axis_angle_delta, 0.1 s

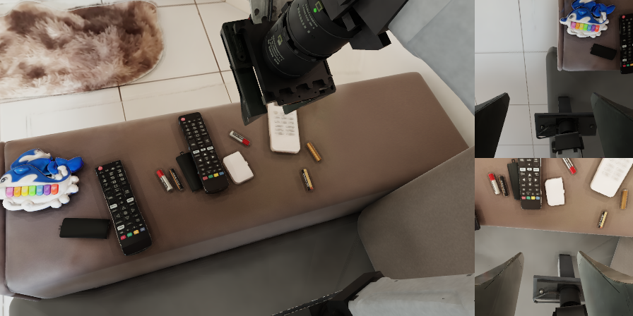R 281 -155 236, 36 5 -93, 10 -100 -1, 56. L 275 272 316, 46 0 -89, -2 -100 -1, 87. Camera 68 5 578, 39 -26 -88, -30 -94 15

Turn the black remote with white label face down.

right position: 0.3 3.4 -2.8; rotation: 0.08 0.93 -0.36 2.9; gripper: 5.6
